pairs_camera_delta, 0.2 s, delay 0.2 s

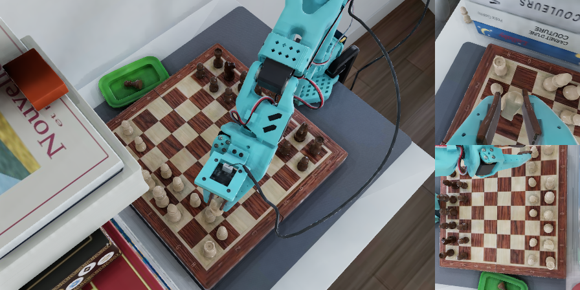R -7 61 488, -37 88 28, -88 -43 20, 12. Camera 573, 0 -44 -90

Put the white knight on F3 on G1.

position x=-33 y=+28 z=+16 rotation rx=-0.6 ry=+1.4 rz=+3.2 grip=-12
